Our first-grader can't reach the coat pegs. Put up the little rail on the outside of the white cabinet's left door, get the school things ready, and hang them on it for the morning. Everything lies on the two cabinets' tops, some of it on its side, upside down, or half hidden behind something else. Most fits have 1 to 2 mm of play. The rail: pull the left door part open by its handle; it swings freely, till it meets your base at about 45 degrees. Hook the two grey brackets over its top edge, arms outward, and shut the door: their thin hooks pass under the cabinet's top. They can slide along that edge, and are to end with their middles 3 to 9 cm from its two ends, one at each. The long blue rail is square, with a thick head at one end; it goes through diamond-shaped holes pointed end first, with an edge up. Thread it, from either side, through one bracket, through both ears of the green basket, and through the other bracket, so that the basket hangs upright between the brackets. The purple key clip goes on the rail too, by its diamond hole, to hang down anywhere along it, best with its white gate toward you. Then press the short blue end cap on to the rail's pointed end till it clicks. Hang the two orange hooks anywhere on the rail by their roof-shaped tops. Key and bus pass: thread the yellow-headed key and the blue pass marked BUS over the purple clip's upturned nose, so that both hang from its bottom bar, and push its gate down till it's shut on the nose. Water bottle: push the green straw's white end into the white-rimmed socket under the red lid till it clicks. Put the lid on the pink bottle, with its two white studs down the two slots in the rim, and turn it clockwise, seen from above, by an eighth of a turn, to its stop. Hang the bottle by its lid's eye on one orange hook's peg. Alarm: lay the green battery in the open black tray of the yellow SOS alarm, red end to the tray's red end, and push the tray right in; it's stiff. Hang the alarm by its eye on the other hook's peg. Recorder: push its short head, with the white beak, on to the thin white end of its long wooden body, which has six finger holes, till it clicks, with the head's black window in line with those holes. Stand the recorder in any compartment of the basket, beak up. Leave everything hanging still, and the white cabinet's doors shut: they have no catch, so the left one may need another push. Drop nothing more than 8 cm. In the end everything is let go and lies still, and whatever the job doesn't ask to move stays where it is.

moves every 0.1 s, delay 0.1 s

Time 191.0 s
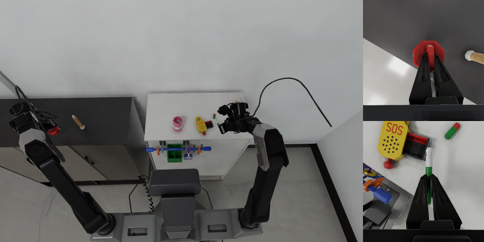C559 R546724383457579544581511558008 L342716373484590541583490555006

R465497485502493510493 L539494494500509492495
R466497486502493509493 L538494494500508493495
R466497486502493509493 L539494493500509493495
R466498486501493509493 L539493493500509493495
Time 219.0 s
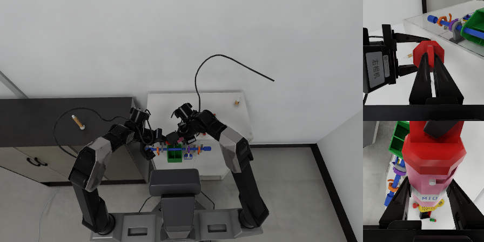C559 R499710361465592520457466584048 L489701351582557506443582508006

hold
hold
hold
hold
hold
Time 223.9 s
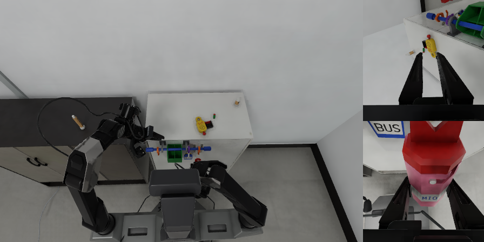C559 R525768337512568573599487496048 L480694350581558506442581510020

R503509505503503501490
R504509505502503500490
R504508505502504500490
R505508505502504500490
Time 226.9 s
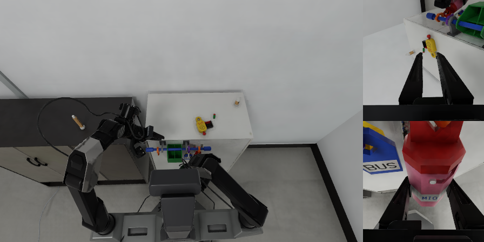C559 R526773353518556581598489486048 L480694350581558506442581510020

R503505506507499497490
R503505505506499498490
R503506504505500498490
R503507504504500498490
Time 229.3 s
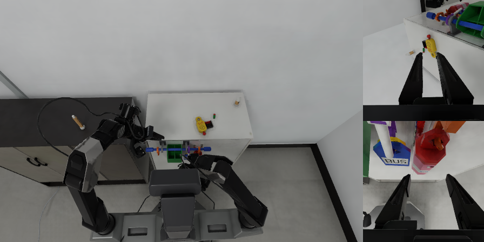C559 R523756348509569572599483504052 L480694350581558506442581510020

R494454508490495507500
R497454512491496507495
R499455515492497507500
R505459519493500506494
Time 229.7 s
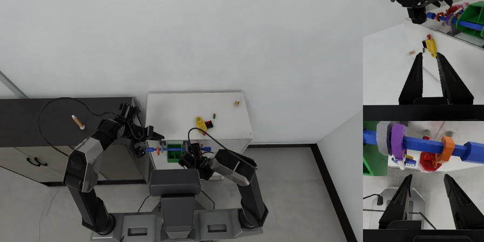C559 R521743351501579562599490512047 L480694350581558506442581510020

R508462522493501505500
R512468526493503504495
R514473529494505504500
R517479531496506503495
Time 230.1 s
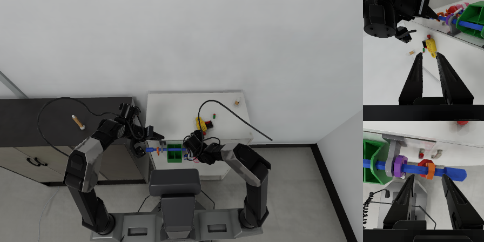C559 R524732359498585552599496512041 L480694350581558506442581510020

R518483531497506502500
R520488531497507501500
R521491532497507500500
R521494533498507500500
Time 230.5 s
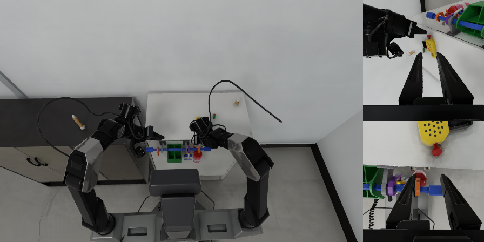C559 R530726371500587549600498504038 L480694350581558506442581510020

R521496533499507500500
R522498532499507500500
R522499532499507501500
R522498532500507501500
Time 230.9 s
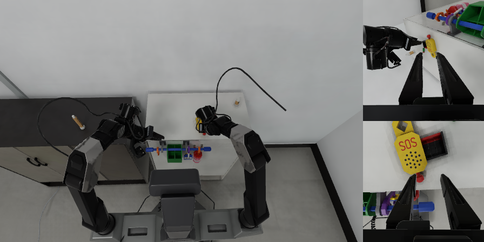C559 R538723385504587548600499495038 L480694350581558506442581510020

R521498531500506500500
R514500520500504500500
R512502517500503501500
R512501517500503501500
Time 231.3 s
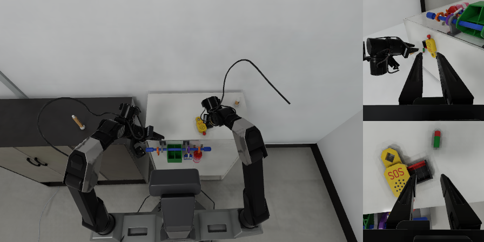C559 R543722393505587549599499490038 L480694350581558506442581510020

R513499519501503500500
R509501513
R506505509
R505507508499501501500
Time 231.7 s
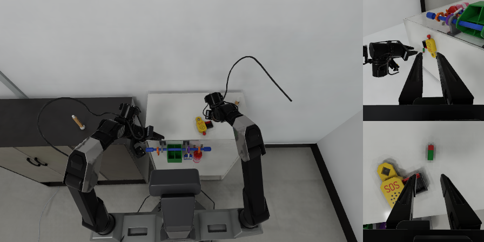C559 R545722398506587550599499488038 L480694350581558506442581510020

R505507508
R504507507
R503506506
R504506506500501500500
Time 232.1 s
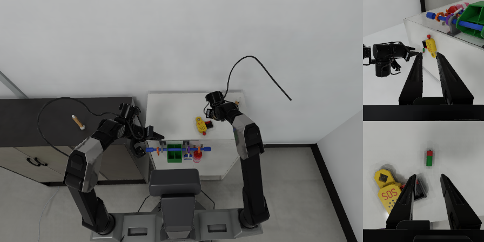C559 R546724401506587549599500488038 L480694350581558506442581510020

R504506506
R503504505
R502502503
R501500502
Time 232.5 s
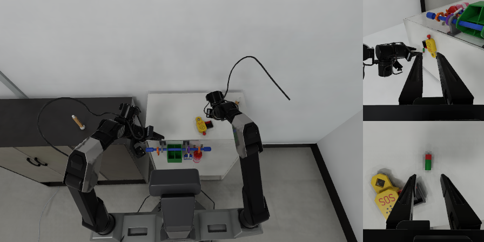C559 R547726402507587549599500487038 L480694350581558506442581510020

R501500500
hold
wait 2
R503512506
R504524511500501499500
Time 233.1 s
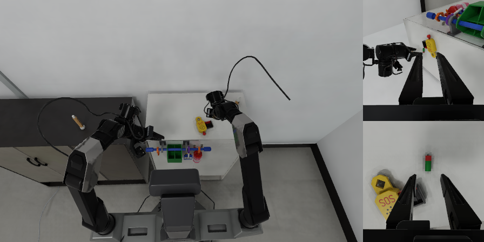C559 R547727404506586550599501487038 L480694350581558506442581510020

R504527511
R503525509
R502519509
R502517509
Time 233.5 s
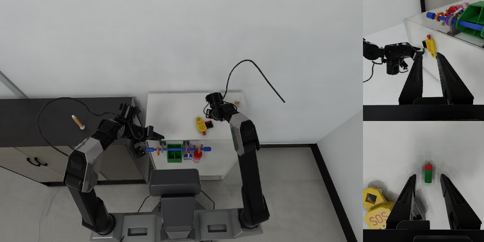C559 R548735407508587549599499486038 L480694350581558506442581510020

R501511506500501500463
R501505502500501500463
R501502501500500500478
R501501500500500500491
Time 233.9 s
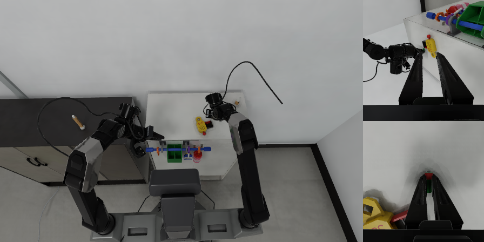C559 R548737409507587549599500486010 L480694350581558506442581510020

R501502500500501500491
R501502499500501500491
R500490498
R500477496
R499468498
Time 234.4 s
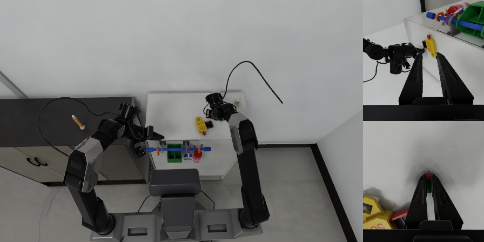C559 R549734407508588547599499486010 L480694350581558506442581510020

R499463500
R498475501
R498487501
R498495500
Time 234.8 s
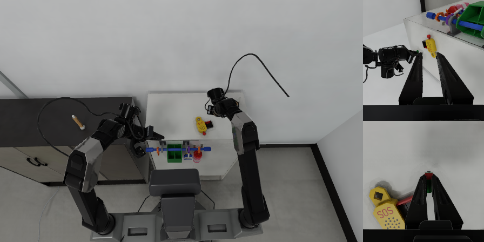C559 R549726407508587549599500485010 L480694350581558506442581510020

R499497500
R499497500
R498498501
R499498501
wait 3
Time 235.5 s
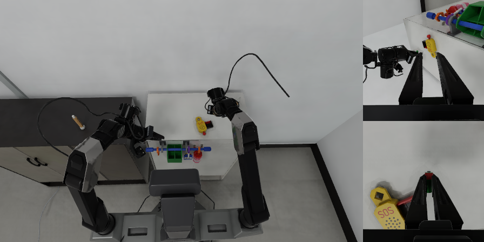C559 R549726407507587550599499486010 L480694350581558506442581510020

R493498493502493500491
R487496487504487501491
R484494482505484501491
R485490483507485501491
R486490482508485501491
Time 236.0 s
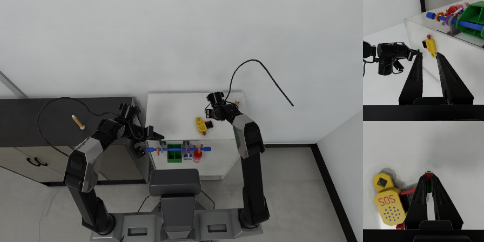C559 R544726402497584554600500504010 L480694350581558506442581510020

R486491482508485501491
R487493483508486501491
R488496485508487501491
R492498489505492501491
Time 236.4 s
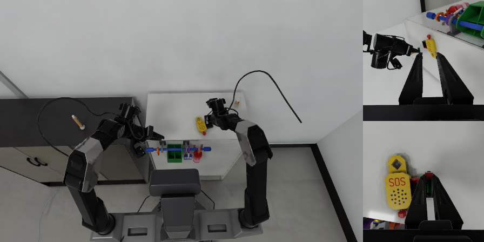C559 R539725396484577561597500525011 L480694350581558506442581510020

R496503493502496500491
R498506497
R498509497501498500491
R498509498
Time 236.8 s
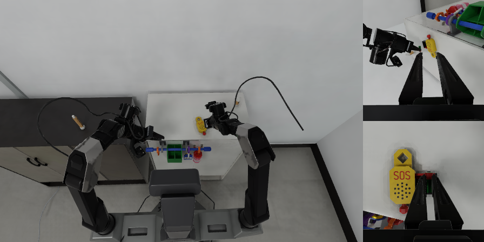C559 R538726395482576563596500527011 L480694350581558506442581510020

R498509498
R498509498500498500491
R498509498
R499507498
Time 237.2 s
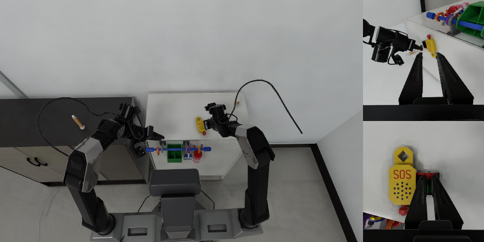C559 R538729394481575563596500528011 L480694350581558506442581510020

R500504499
R499502500
hold
hold
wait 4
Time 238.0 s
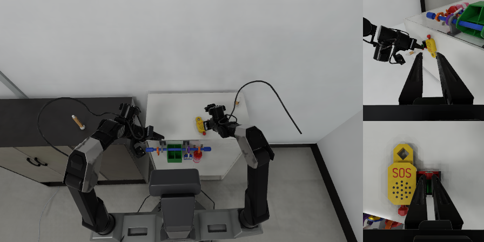C559 R538729394481576563596500529011 L480694350581558506442581510020

R501504500
R502508500501500501491
R502510500
R502510499
R502507499
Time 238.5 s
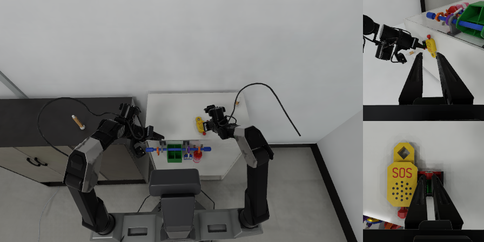C559 R537732394480575563595500530011 L480694350581558506442581510020

R502505499
R503502497
R503500495
R503501496498500500491
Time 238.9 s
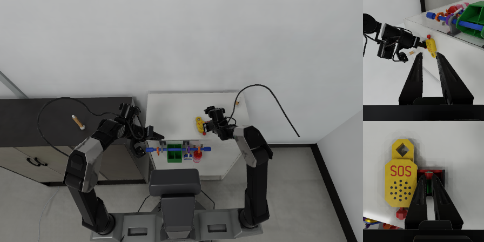C559 R537734393480575562595501530011 L480694350581558506442581510020

R502499499496500500491
R502501501492501498491
R503502503490501497491
R502505503489501497491
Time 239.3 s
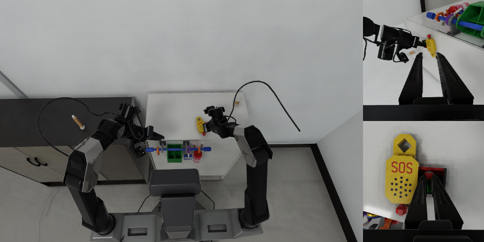C559 R537734392482581556595501531011 L480694350581558506442581510020

R502506503488501497491
R502505503492501498491
R502503503497501499491
R503502501
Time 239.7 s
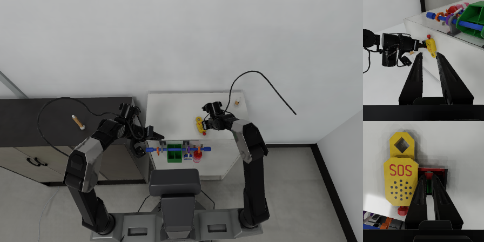C559 R537735393484587547595501531011 L480694350581558506442581510020

R503501500
R503501500
R503501500
R503501500
hold
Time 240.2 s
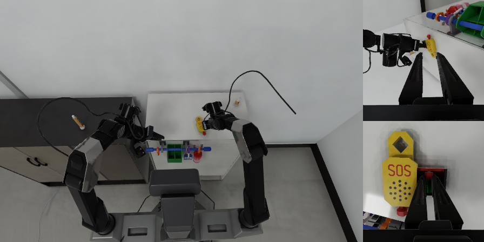C559 R538735393485587547595501530011 L480694350581558506442581510020

hold
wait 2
R500499500500500500514
R500500500500500500507
hold
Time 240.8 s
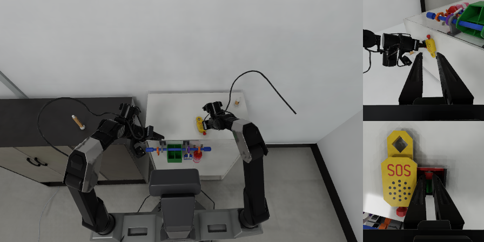C559 R538735393485587547595501530018 L480694350581558506442581510021

hold
hold
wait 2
R499488499
R500476498
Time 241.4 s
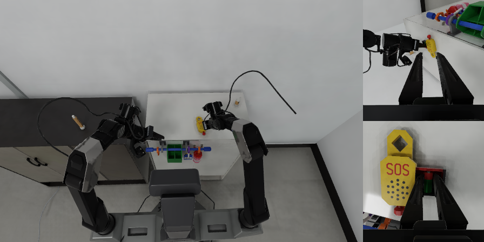C559 R538734392485588545596501530017 L480694350581558506442581510020

R499467498
R498464497
R496473491502500501540
R494483487502500501540
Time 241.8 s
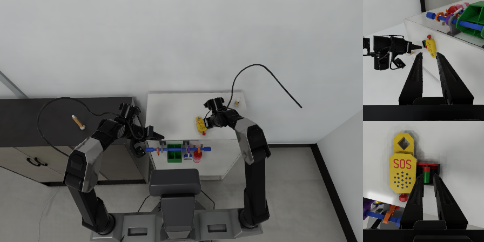C559 R538725391485587547596501529030 L480694350581558506442581510020

R493490484501500500540
R495492487500500500540
R494497493501500500540
R495502497501500500528
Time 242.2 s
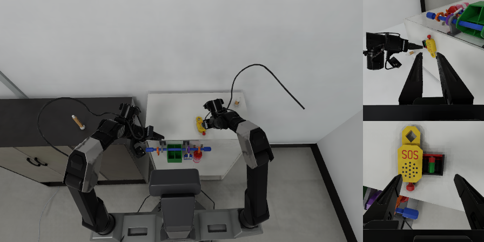C559 R537723387486587547596501528098 L480694350581558506442581510020

R495506497500499500513
R496507498
R495507499
R495507499
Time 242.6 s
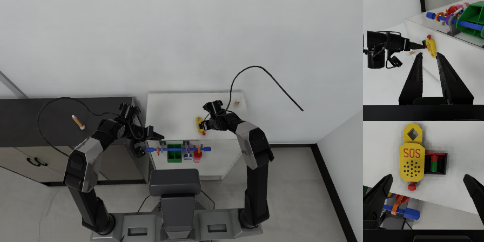C559 R536725386485587547596501528106 L480694350581558506442581510021

R497504499
R498502499
hold
hold
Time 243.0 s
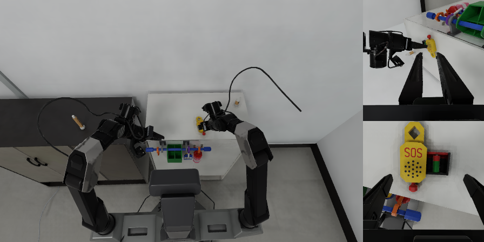C559 R536726386485587547596501528106 L480694350581558506442581510021

hold
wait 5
R497510505500502500500
R494521511501504500500
R495525511
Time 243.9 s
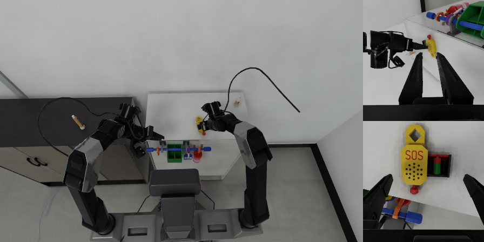C559 R534729389486586549597501525106 L480694350581558506442581510021

R497523509499501499500
R499518508
R499515508
R500510506500500500460
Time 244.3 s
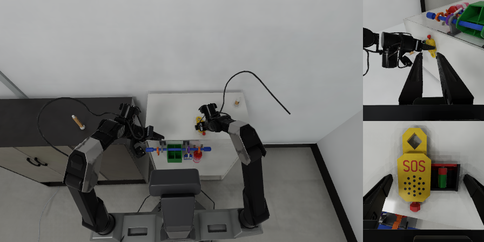C559 R533735391487587548597500525106 L480694350581558506442581510021

R501504503500500500460
R501500502500500501460
R501499501500500501460
R502499501500501500460
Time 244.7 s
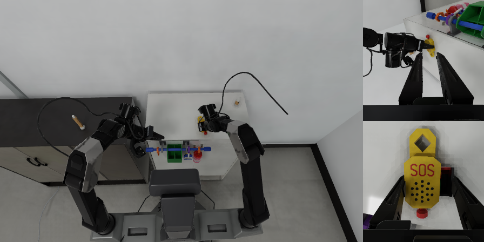C559 R532737391487587548597501525047 L480694350581558506442581510021

R502499501500501500460
R501499501500500500460
R501499501500500500460
R500487499
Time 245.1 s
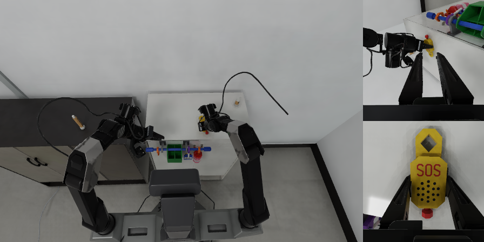C559 R533736392487587548597501525047 L480694350581558506442581510021

R500475497
R499467498
R499463499503500501490
R499476500
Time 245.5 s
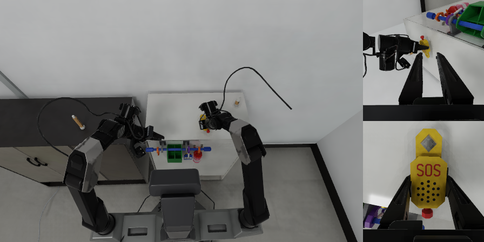C559 R534727391487587548597501524047 L480694350581558506442581510021

R499489500
R498497499
R498499499
R498500499
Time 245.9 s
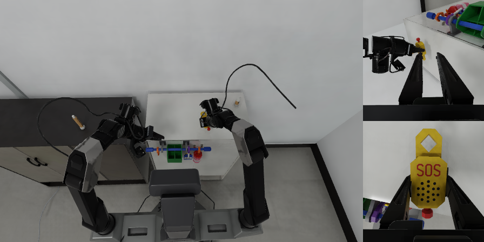C559 R534725391487586549597501524047 L480694350581558506442581510021

hold
hold
hold
hold
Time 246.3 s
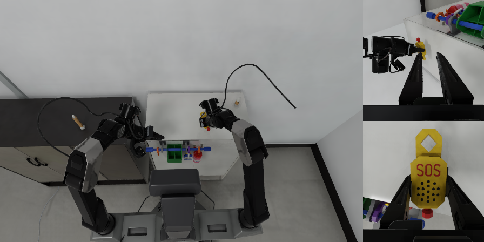C559 R533725391487586549597501524047 L480694350581558506442581509021

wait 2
L493495501496496500500
L486490501491493500500
L487492503487490500500
L493496505486488501500
L496500504485488501506
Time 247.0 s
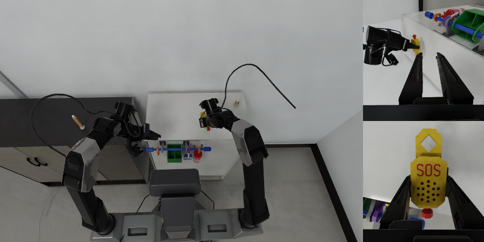C559 R533725391487586549597501524047 L476691350581559506443581486022

L497500503485488501506
L497501504484487502506
L497501504484488502500
L497500504485488501500
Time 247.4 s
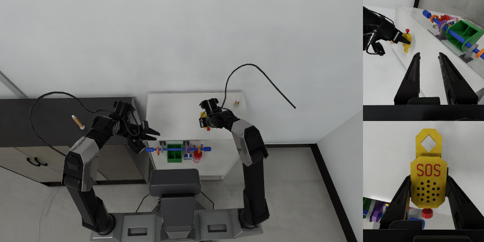C559 R533725391487586549597501524047 L475691351579560507446575461028

L496501504485487501500
L496501503485487502506
L496500503485488502506
L497500504485488501505
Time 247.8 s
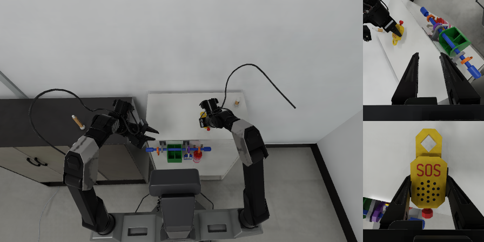C559 R533725391487586549597501524047 L473691352577563507456561434034

L497501505485487501500
L497501504485487501500
L497500504486487501500
L497501504486487501505
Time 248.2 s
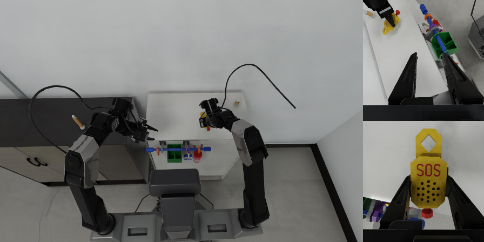C559 R533725391487586549597501524047 L472690353576565508471545416036

L497501504486487501505
L496501504485487502506
L496501504485487502500
L497500504486486501505
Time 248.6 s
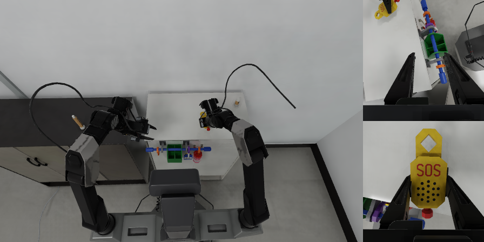C559 R533725391487586549597501524047 L471690354574567508488525404043

L497500504486486501500
L496500503486487501500
L496501504486487501500
L496501504486486501505
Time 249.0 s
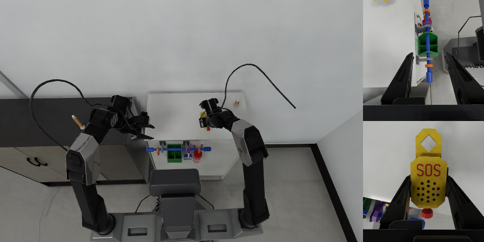C559 R533725391487586549597501524047 L470690355572569509507505400046

L497501504486486501505
L497501504486486501505
L497501504487486501500
R488496493503497496490 L496501504487486501500
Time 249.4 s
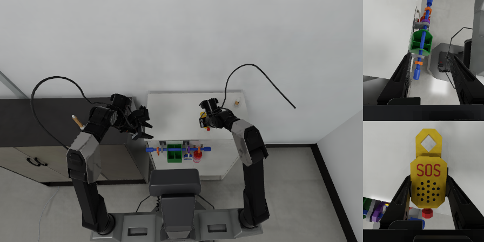C559 R533725391488586549597499524047 L469690356570571509527486405051

R476491487507493491490 L496500504486486501500
R465488482509490491490 L496501505486486501500
R464486482509490491490 L497501505487486501500
R466486482509491491490 L497501504487485501500
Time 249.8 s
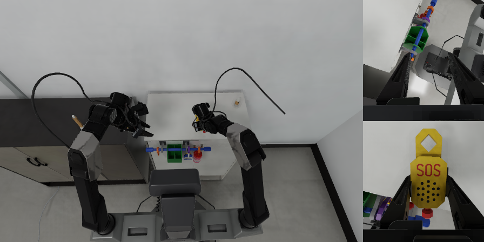C559 R524722385494582556594485532047 L467690357568572509543470415052

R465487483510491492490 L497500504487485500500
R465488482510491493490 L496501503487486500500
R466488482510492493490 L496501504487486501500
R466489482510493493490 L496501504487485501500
